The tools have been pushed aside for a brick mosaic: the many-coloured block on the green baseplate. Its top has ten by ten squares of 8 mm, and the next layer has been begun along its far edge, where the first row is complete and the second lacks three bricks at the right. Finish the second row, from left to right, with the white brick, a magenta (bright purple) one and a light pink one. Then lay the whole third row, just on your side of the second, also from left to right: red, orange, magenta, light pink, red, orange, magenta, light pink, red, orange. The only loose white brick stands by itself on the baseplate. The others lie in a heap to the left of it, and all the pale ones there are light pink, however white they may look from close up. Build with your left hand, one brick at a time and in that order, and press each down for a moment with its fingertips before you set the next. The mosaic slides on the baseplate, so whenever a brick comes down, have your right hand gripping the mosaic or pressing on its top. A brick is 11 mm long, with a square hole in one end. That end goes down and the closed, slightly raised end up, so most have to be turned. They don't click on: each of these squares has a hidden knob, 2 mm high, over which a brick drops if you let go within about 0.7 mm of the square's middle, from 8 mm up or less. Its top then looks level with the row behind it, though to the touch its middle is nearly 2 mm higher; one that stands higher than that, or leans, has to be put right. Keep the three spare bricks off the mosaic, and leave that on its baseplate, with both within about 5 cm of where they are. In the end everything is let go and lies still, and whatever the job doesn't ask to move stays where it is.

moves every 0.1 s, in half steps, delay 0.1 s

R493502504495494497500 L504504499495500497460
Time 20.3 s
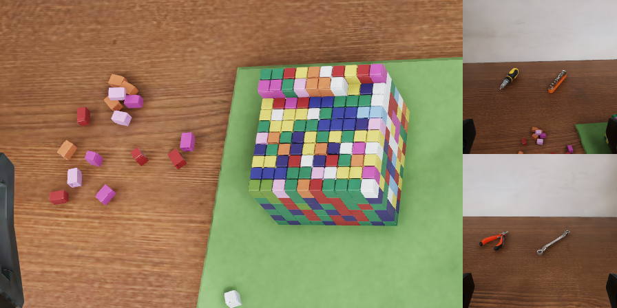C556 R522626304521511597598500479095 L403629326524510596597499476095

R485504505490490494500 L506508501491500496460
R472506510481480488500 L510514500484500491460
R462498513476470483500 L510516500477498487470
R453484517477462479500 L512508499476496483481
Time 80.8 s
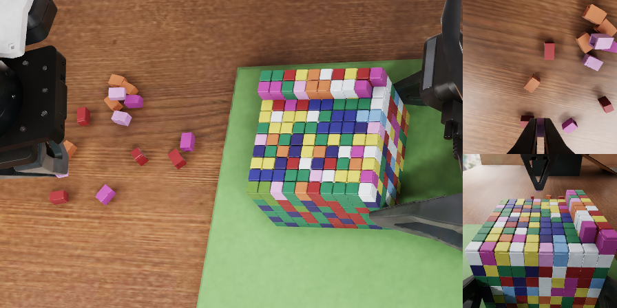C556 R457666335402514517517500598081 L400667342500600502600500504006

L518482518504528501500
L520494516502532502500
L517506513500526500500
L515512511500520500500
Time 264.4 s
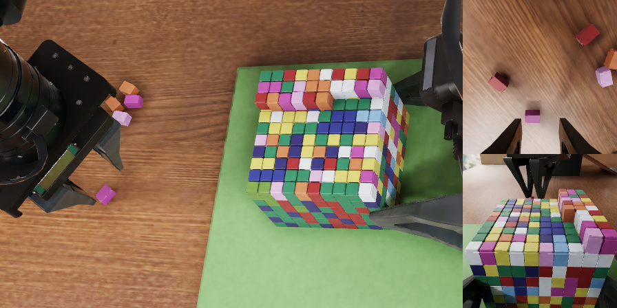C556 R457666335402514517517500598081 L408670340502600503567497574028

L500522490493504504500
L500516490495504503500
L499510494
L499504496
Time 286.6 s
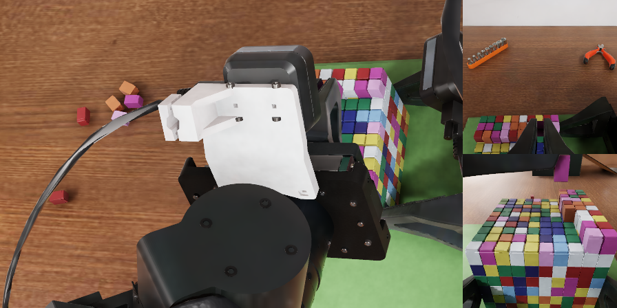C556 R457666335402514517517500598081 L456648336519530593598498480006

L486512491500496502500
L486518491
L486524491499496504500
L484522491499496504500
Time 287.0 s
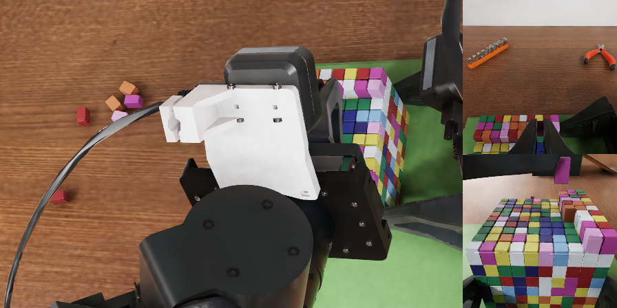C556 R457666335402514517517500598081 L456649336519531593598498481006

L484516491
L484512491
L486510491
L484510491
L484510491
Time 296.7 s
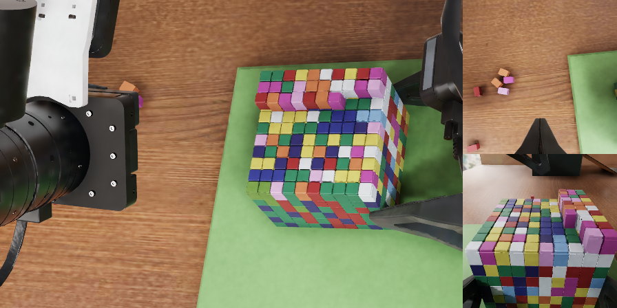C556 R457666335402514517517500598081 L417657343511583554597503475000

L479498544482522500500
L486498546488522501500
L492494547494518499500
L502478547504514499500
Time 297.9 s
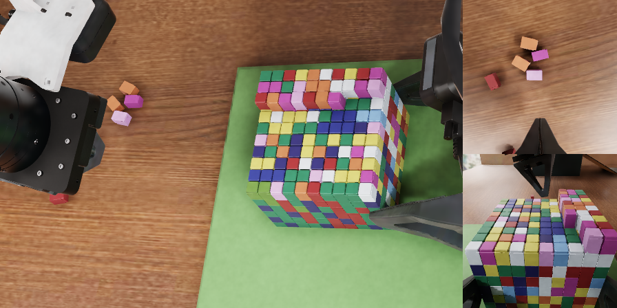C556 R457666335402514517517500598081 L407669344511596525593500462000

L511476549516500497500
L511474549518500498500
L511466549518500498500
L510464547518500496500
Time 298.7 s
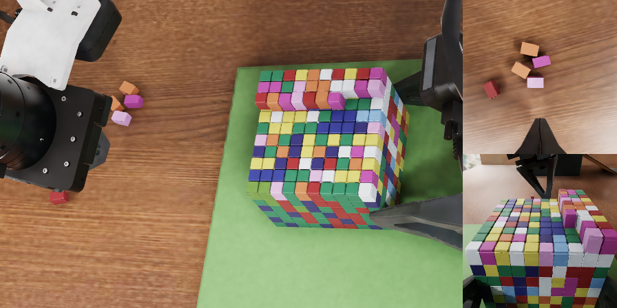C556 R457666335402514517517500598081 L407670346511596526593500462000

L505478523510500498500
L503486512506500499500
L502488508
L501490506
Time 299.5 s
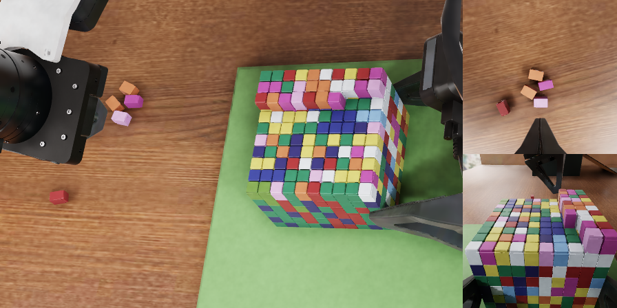C556 R457666335402514517517500598081 L408667350512594531593501462000

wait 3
L502500498
L504500499
L504502499
L503502497
hold
hold
L502506502500500500521
L503510503500500500521
L503514503498500500514
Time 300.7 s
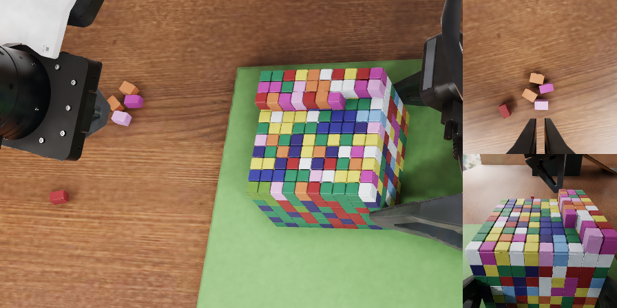C556 R457666335402514517517500598081 L408667351513594533593501462014

L502520500
L502528498
L501534496
L500538492492500502500
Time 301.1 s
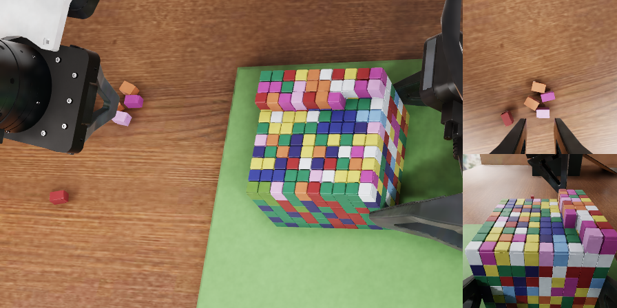C556 R457666335402514517517500598081 L409667353513593535593501462020

L499538486490500502500
L498538484490500502500
L498538482490500502500
L498540480488500503500
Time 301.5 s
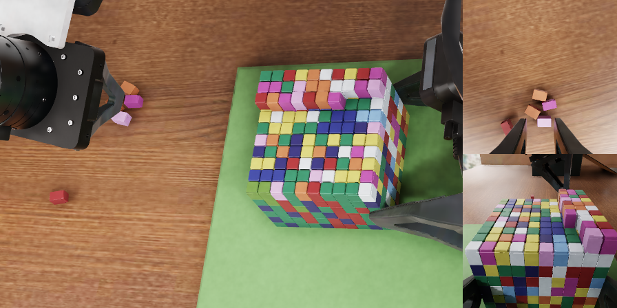C556 R457666335402514517517500598081 L409667354513592536593501462020

L497540476488500503500
L497538476488500503500
L497536476488500503500
L496536474486500503500
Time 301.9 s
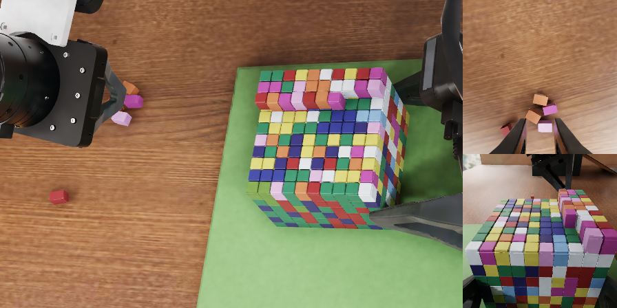C556 R457666335402514517517500598081 L409668355514592537593502462020

L496536474486500503500
L497530476488500503500
L498520482492500502500
L499510488
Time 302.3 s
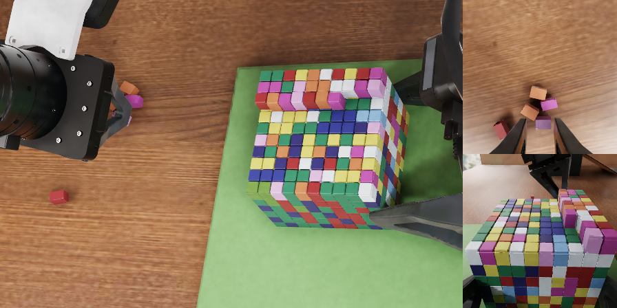C556 R457666335402514517517500598081 L409671353513593533593501462020

L501506494
L501504496
hold
hold
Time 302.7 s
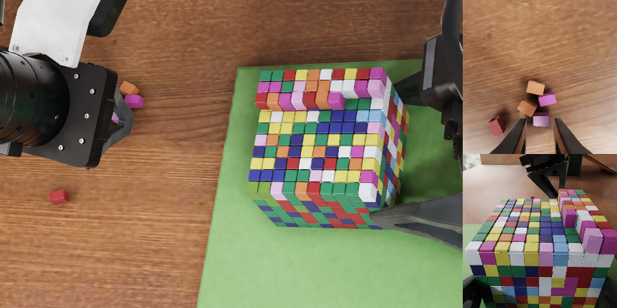C556 R457666335402514517517500598081 L409672352513594532592501462020

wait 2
L500500500500500500486
L500500500500500500486
L500500500500500500495
hold
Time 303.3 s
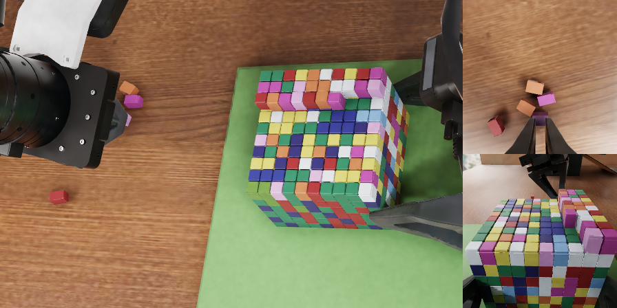C556 R457666335402514517517500598081 L409672352513594532592501462008

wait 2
L502466508508500498500
L503434514516500497500
L503424516516500497500
L505424521518500496500
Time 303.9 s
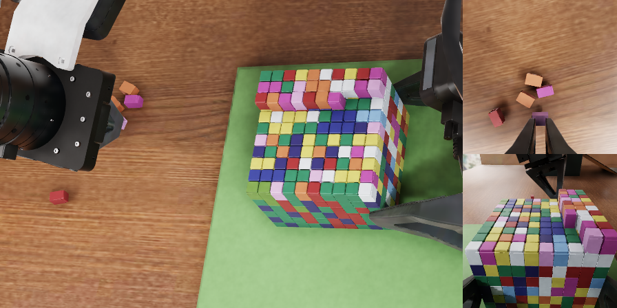C556 R457666335402514517517500598081 L408668351513594533592501462008

L502450516512512497500
L497468515508526500500
L497478513506538501500
L495484513506546499500
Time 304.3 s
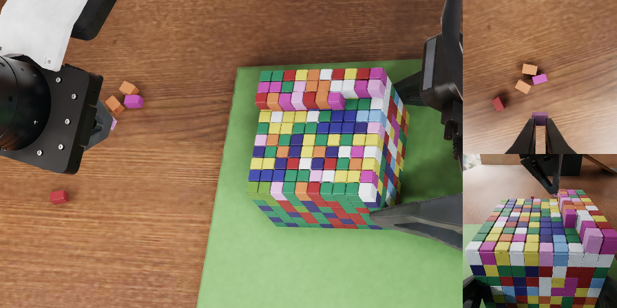C556 R457666335402514517517500598081 L408667348514595530590501456008

L495488515508550498500
L497494513506552499500
L498494511506554499500
L497488515509554496500
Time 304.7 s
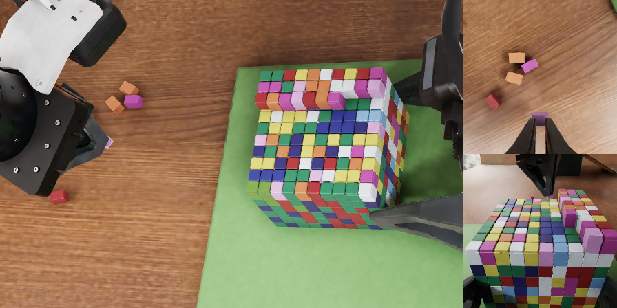C556 R457666335402514517517500598081 L406669346519596523578500437008

L499488523511542495500
L502492526513528495500
L504496526511518495500
L502494526511510493500
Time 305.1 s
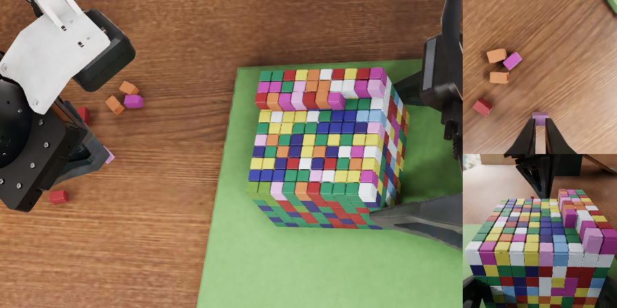C556 R457666335402514517517500598081 L406671345523595519565500424008

L501496522509506494500
L500500520507504494500
L500500516505502495500
L499500515505502495500
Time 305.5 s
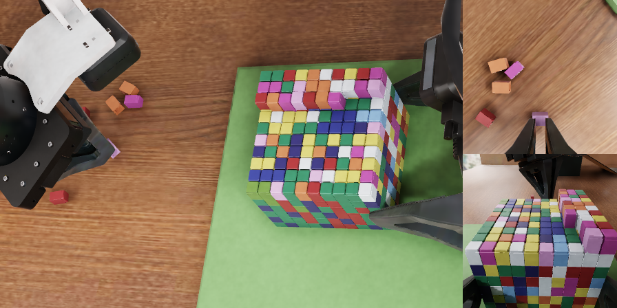C556 R457666335402514517517500598081 L406672346524595520562501422008

L499500515505502497500
L497500513
L496500509
L496500509
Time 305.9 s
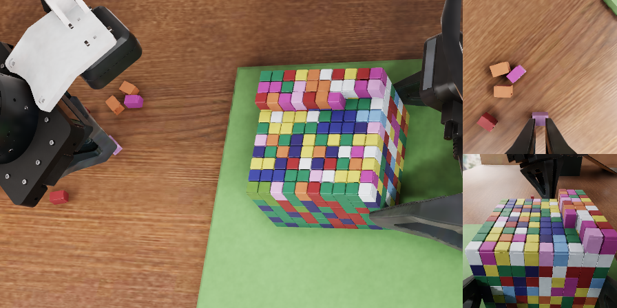C556 R457666335402514517517500598081 L406672347525595521562501422008

L496500509
L496500509
L497500507
L497500505
L497500505
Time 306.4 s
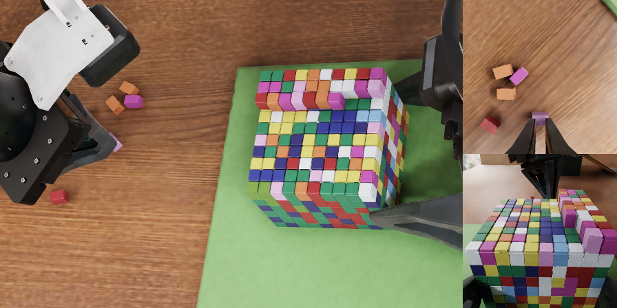C556 R457666335402514517517500598081 L406672347526594522561501421008

L497500503
hold
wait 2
L498500502500498500506
L498500502500498500506
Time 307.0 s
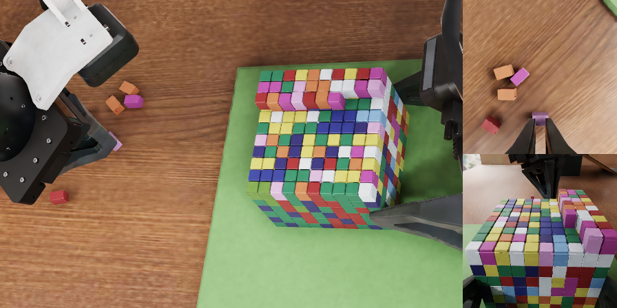C556 R457666335402514517517500598081 L406672348527594522561501421009

hold
hold
L500494502
L500494502
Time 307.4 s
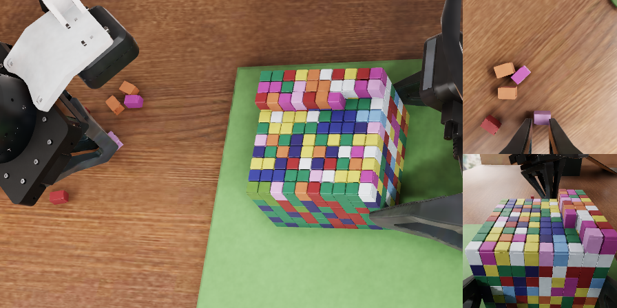C556 R457666335402514517517500598081 L406673348526594521562501421013

L502462510510500500500
L502430518518500498500
L502422518518500498500
L504428518516500497500
L505466511501496504500
L505490505490492508500
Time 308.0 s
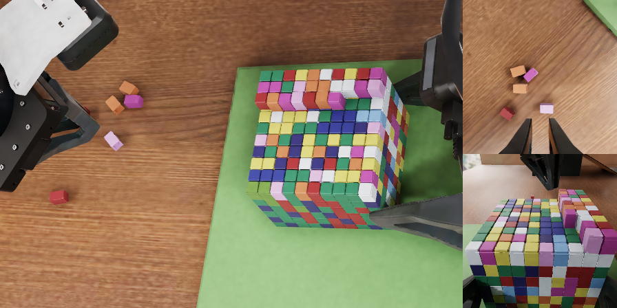C556 R457666335402514517517500598081 L405666348526593525562504422013

L505502505488490511500
L507512505486490509500
L509508502491494506500
L508502506487488513500
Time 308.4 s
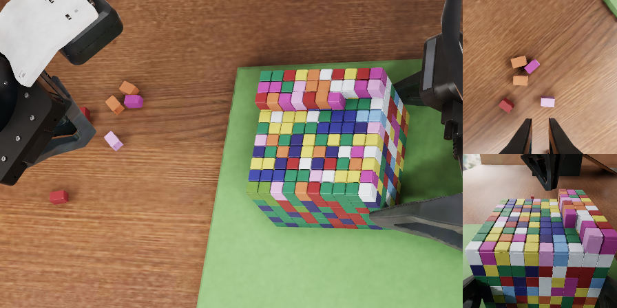C556 R457666335402514517517500598081 L404667348520596519565502424013

L510500508480482521500
L509498514475476526500
L505498515476472528500
L502494516485432518500
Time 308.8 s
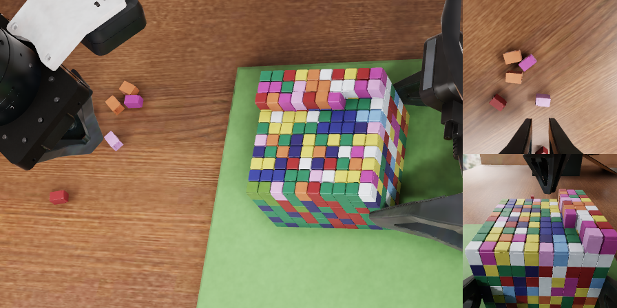C556 R457666335402514517517500598081 L405668347508600505570498429013

L503494516494394510500
L504492509499366504500
L506494507498352500500
L507496505500344498500
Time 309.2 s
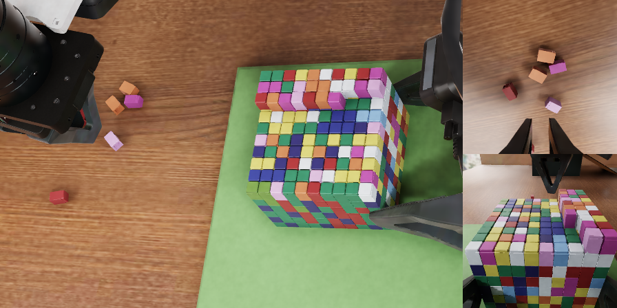C556 R457666335402514517517500598081 L405668349501600502597500478013

L507496505500340498500
L507496505487376495500
L506494507475414491500
L509496512472444484500
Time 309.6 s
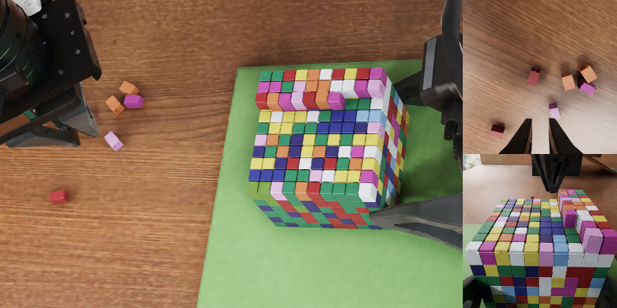C556 R457666335402514517517500598081 L405668349500600495592502540013

L511496514472456477500
L513494511472464474500
L517494511471468472500
L519494510481478478500
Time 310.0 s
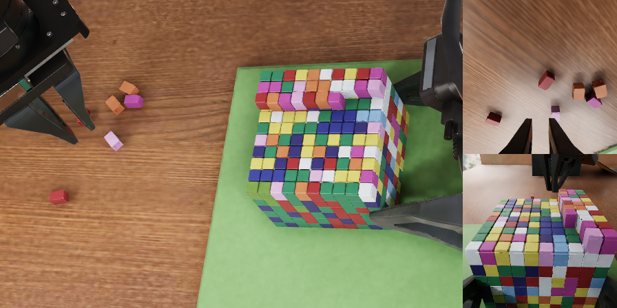C556 R457666335402514517517500598081 L404668350511597479582503557013

L518496508493488485500
L517494504498494490500
L513492503499496494500
L511494504
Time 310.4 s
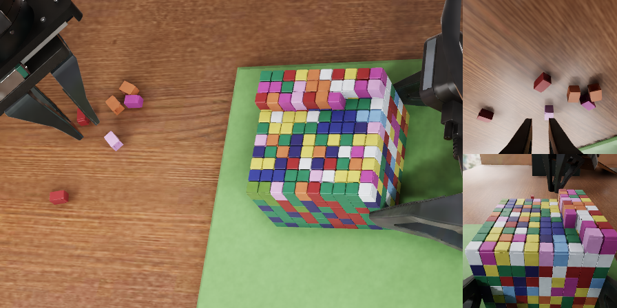C556 R457666335402514517517500598081 L405668351517596476580501560013

L511494504
L509496502
L506498499
L504500499
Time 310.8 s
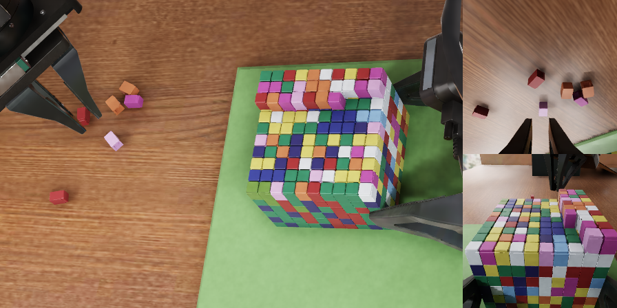C556 R457666335402514517517500598081 L406667351518595477579500562013

hold
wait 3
L504506499500502500500
L506510499500506500500
L508514498500508500500
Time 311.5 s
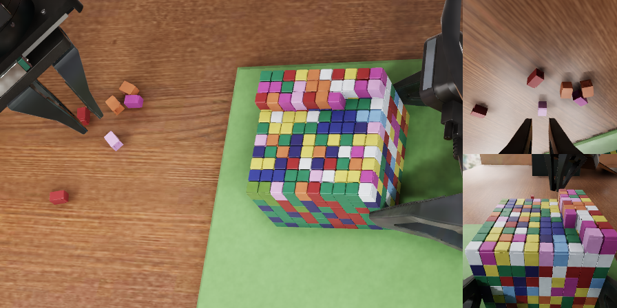C556 R457666335402514517517500598081 L406667351519595476578501562013

L508514498500508500500
L506512499502506500500
L502510500
L502510500
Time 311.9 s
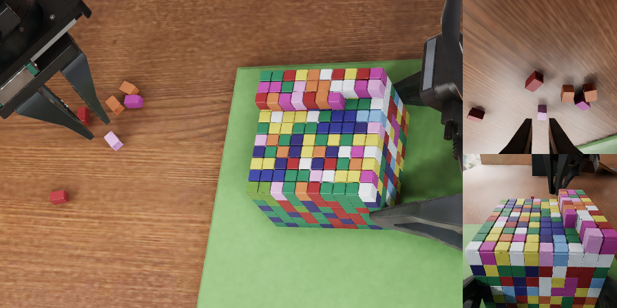C556 R457666335402514517517500598081 L407669351518595475579501561013

L501508496
L501508496
L501508494
L501508494
